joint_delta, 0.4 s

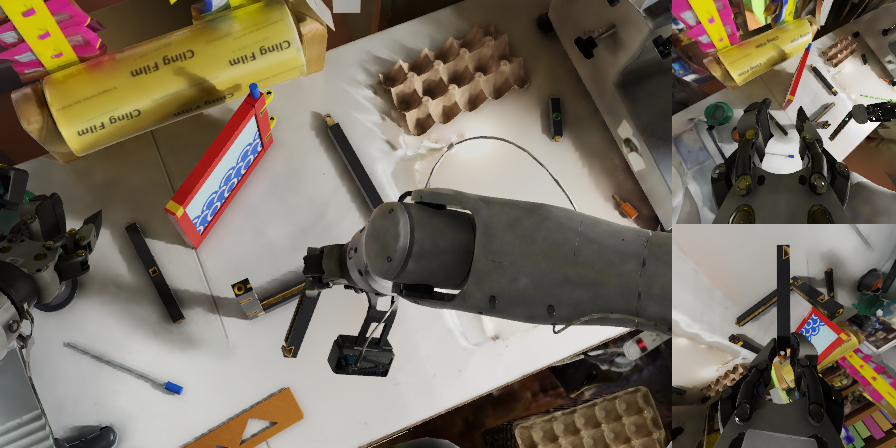R joints 69 -64 -51 -111 -63 -39 -14, 405 -64 175, 24 35 -91, 35 84 42, 18. L joints 99 57 -106 -100 -57 -19 -20, 531 162 316, 60 -55 -58, -57 -80 16, 31. Camera 200 2 1063, 28 -12 -95, -39 -92 0

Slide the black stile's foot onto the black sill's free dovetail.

R582406444407289536656485 L500500500500500500500501
